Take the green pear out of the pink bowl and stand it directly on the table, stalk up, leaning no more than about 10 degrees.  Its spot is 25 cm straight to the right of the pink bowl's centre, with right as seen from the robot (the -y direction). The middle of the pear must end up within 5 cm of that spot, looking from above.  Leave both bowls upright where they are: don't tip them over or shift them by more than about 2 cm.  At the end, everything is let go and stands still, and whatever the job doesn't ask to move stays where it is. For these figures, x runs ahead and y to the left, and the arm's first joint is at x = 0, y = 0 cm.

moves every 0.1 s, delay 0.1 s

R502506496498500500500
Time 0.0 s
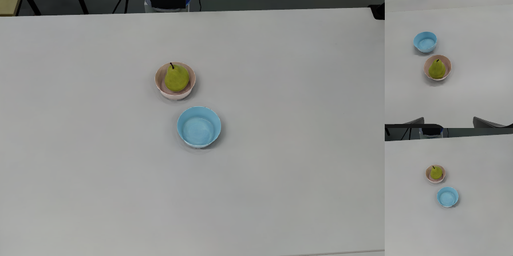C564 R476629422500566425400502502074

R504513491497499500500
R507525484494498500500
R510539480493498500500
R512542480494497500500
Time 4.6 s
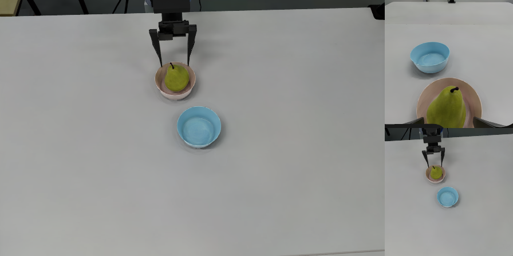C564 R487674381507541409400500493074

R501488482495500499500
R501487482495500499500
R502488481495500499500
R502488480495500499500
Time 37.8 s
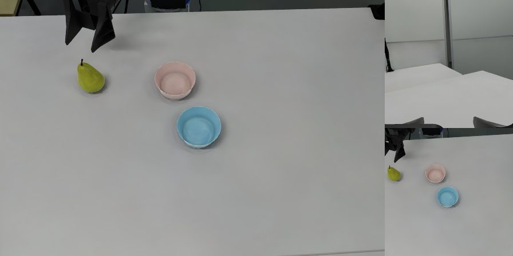C564 R427648379463490408407506537074

R509549525531500492500
R508555525531500492500
R508550526529500493500
R508537524524500495500
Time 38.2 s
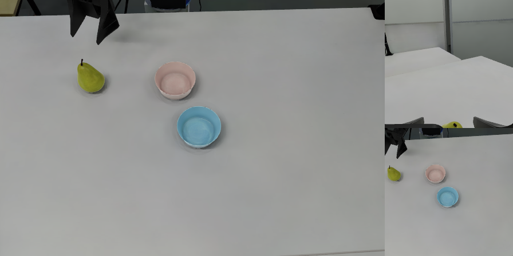C564 R430651385463509407407505537074

R507529521519499496500
R506528519517499497500
R506529518517499497500
R506529518517499497500
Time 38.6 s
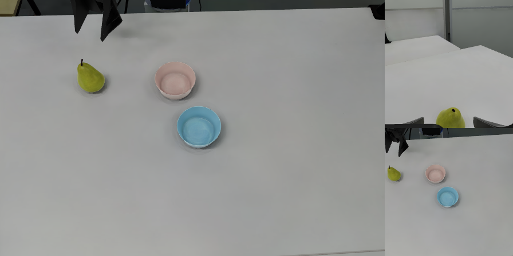C564 R431652389464519409407503538074

R506527518516500497500
R506525516515500497500
R504523513513500497500
R503523511511499498500
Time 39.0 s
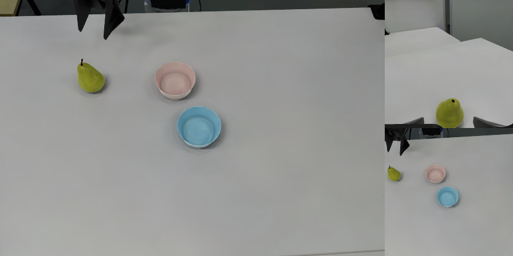C564 R432653392464526410407502538074

R501521509510499498500
R501518508508499499500
R501517507508499499500
R501516507507499499500
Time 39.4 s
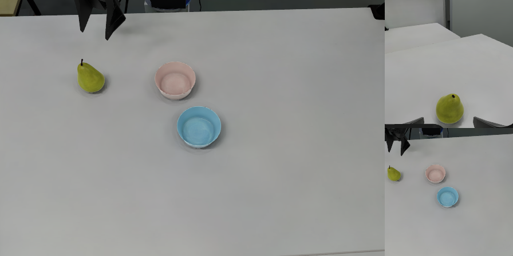C564 R433655393464529411407502538074

R500514506506500499500
R500511505505500499500
R499508503503500500500
R499505502
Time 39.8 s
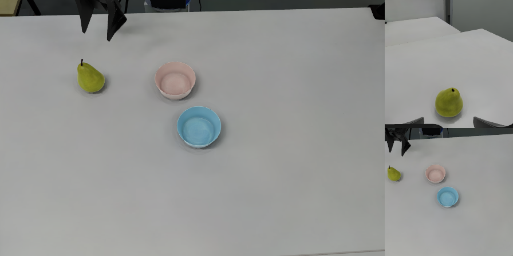C564 R433658394465534413407500537074

R499502500
R500502500
R500502500
R500502500
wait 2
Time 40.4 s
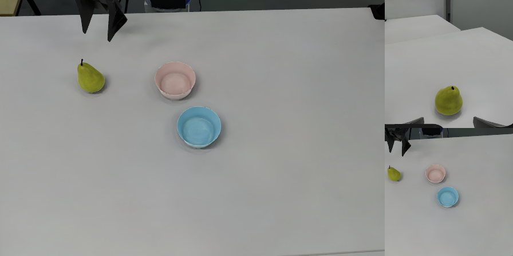C564 R433658395465535413407500537074

hold
hold
hold
hold
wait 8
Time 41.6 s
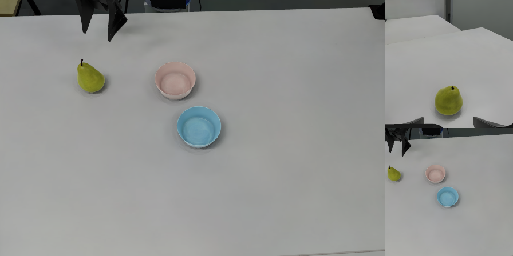C564 R433658395465534413407500537074

done
